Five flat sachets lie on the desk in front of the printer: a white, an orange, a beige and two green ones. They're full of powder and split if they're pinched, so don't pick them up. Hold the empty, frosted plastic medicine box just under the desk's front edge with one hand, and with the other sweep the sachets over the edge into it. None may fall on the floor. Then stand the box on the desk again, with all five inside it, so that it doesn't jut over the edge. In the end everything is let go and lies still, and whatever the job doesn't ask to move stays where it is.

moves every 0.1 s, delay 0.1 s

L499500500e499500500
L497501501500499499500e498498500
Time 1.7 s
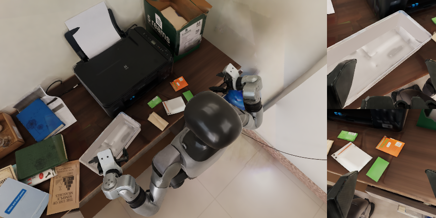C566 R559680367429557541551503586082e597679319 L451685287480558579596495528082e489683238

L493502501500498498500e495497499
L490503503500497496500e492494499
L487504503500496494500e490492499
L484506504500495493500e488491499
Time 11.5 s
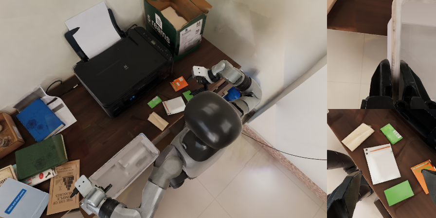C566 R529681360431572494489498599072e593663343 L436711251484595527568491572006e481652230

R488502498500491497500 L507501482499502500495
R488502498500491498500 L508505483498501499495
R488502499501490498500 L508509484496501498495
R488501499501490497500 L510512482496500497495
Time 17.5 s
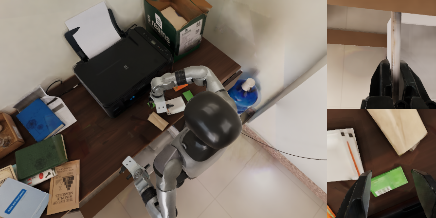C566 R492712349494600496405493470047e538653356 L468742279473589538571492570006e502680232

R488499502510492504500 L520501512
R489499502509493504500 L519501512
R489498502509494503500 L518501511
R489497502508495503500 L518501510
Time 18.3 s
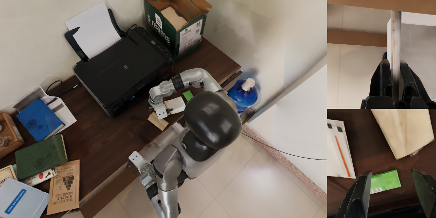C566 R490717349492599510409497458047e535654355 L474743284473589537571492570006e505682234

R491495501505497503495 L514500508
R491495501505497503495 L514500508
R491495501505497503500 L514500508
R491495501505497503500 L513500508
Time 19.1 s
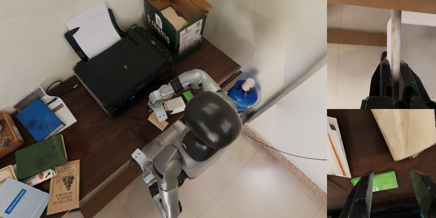C566 R489718349491598516411499454043e534655354 L477743286473589537571493570006e506684235

R492495502504498503500 L512499508
R492495501504497502500 L513499508
R492495501504497502500 L513499508
R492496501504498503500 L513500507
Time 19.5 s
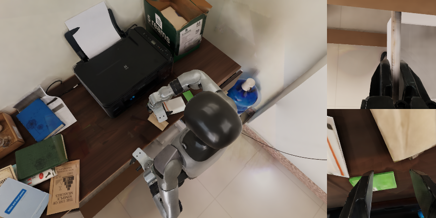C566 R488719348490598519412500452043e533655353 L477743287473589537571493570006e507684235

R492495503505498503500 L513500507
R492495502504498503500 L513499508
R492495501503498502500 L511499507
R493494501502499502500 L510499506
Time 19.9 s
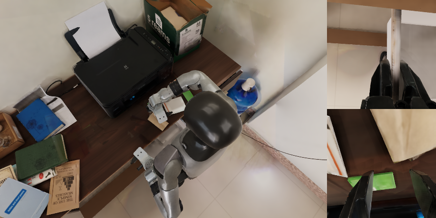C566 R488720349489597522413501451043e532655353 L479743288473589537571493570006e507685236

R493494501502499502500 L510499505
R493493502502499503500 L510499505
R493493502502499503500 L510499505
R494494502 L508500503
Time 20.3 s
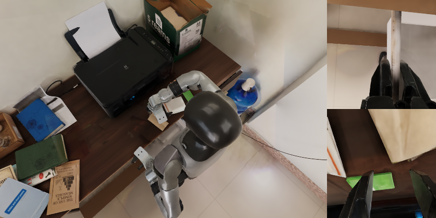C566 R488720348489597522413501451043e532655353 L479743289474589538572492569006e507685236

R496495500 L505500502
R497497500 L502500501
R498498500
hold
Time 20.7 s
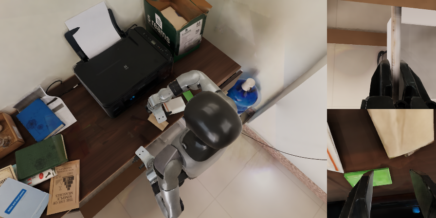C566 R486718349487596523413500450043e532655353 L481743290475589538572491569006e508685236

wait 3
R499503500
R499505500
R499506501
R500508500
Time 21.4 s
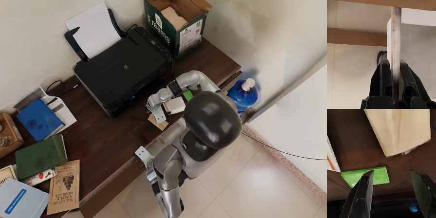C566 R485718349486596523414499450043e531655352 L481743290475589538572491569006e508685236

R501508500
R501508500
R501508500
R501508500501501499500
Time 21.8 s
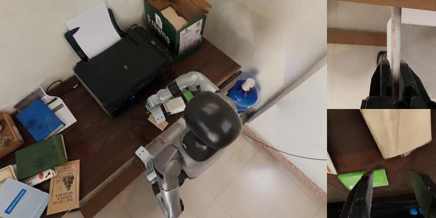C566 R485720349486596523414499450043e531656352 L481743290475589538572491569006e508685236

R502507500
R502506501
R503507501
R503507500
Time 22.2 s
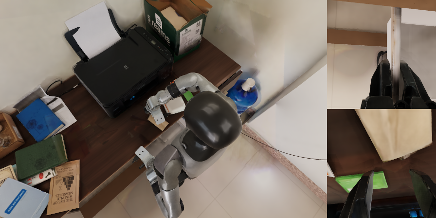C566 R484721349486596524413500450043e530657351 L481743290475589538572491569006e508685236

R503508500
R502506500
R503506500
R503507499
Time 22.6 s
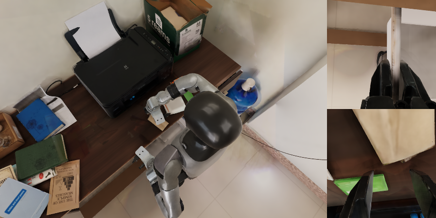C566 R484723349486596525413500450043e530658351 L481743290475589538572491569006e508685236

R503507499
R502506500
R503504500
R503504500
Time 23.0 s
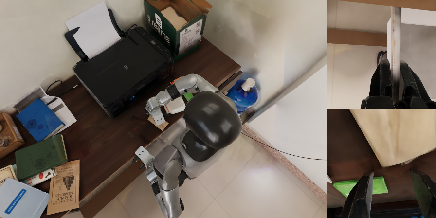C566 R484723349486596525413500450043e530658350 L481743290475589538572491569006e508685236

R503504500
R503504500
R503503500
R503503500
R503503500
R503503500
R503503500
R503503500
R503503500
R503503500
R503503499
R504502498499500499500
R507502493496500497500
R510502487493500496500
R510502483492500495500
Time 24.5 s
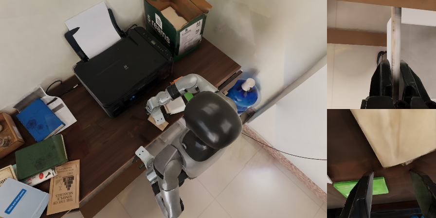C566 R485724348487596523413500450043e530658351 L481743290475589538572491569006e508685236

R510502481491500495500
R510502480491500495500
R511502480490500495500
R511502479490500494500
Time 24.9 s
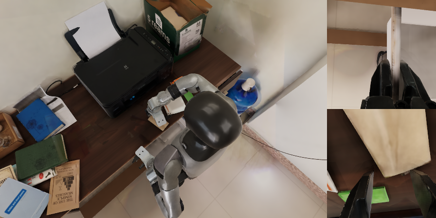C566 R487724344490598516413500451043e531658351 L481743290475589538572491569006e508685236

R512501479490500494500
R511501479491499495500
R511501479491499495500
R511501480491500495500
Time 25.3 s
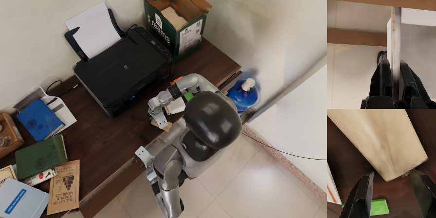C566 R491724338496600507413500451043e532659351 L481743290475589538572491569006e508685236

R511501480491500495500
R511501480493500496500
R511501479495500498500
R511501479497500498500
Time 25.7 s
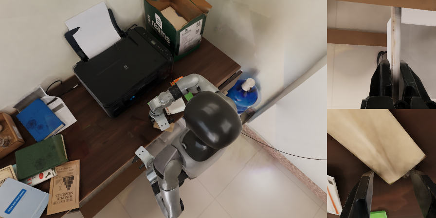C566 R494724333500600501413500451043e532660351 L481743290475589538572491569006e508685236

R512501480
R512501481
R512501482
R512501483e504509499
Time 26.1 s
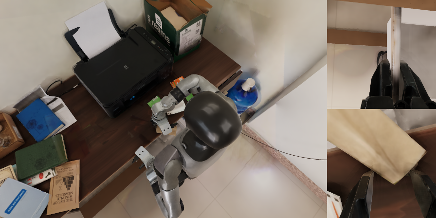C566 R497724327501600499413500451043e533661351 L481743290475589538572491569006e508685236

R512500483e504509499
R512500483
R509500487
R507500489
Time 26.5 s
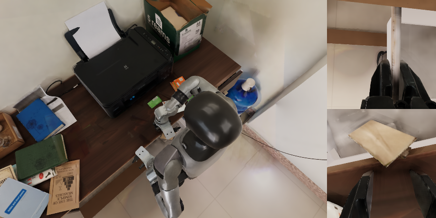C566 R500724323501600499413500451043e534663351 L481743290475589538572491569006e508685236

R508501488
R509501487
R509500488
R507500490
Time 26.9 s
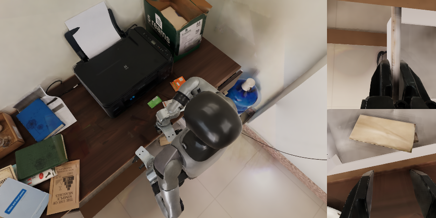C566 R502724320501600499412500452043e534664351 L481743290475589538572491569006e508685236

R506495492
R505489493
R504489494
R502487496499499500490
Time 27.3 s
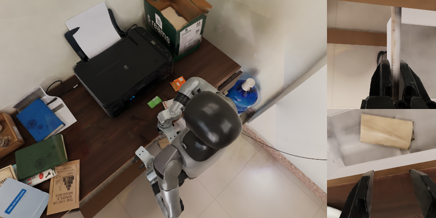C566 R503722319501600499413500451043e533663351 L481743290475589538572491569006e508685236

R502485497499499500490e496486503
R501484497499499500494e496484503
R503491495
R504498495
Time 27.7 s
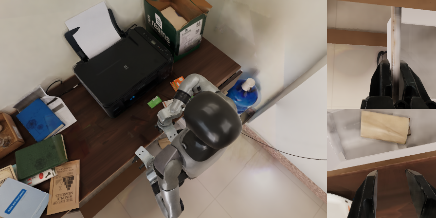C566 R503717319500600500413500450033e532659352 L481743290475589538572491569006e508685236

R502499497
R502499497
R502499497
R502499497
R501499498
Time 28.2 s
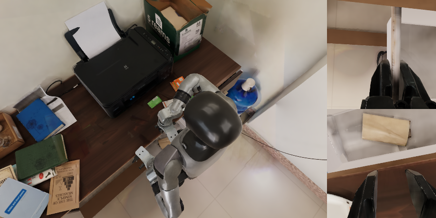C566 R504717318501600499413500450033e532659352 L481743290475589538572491569006e508685236

hold
hold
hold
R499500506501502501500e503500502
R496502526504508503500e513500508
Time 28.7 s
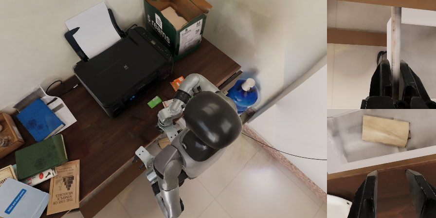C566 R504717319501600499413500451033e534659353 L481743290475589538572491569006e508685236

R495504553509515506500e525499514
R499504578515521508500e536498517
R510502594520524508500e544496516
R523499599523523506500e546494512
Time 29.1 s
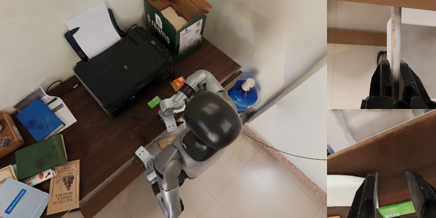C566 R505718343496599514403500474033e544658357 L481743290475589538572491569006e508685236

R533495593523520504500e544493508
R535493577520516501500e536493504
R526493551514510500500e523495501
R511496524508504500500e510498500
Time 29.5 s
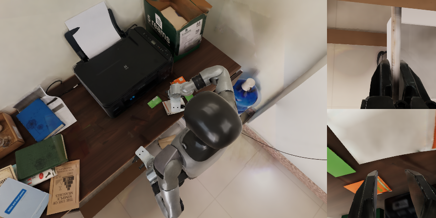C566 R515717369499594535400501495033e557656360 L481743290475589538572491569006e508685236

R503499509504501500500
R501500504
R501500503
R501501503
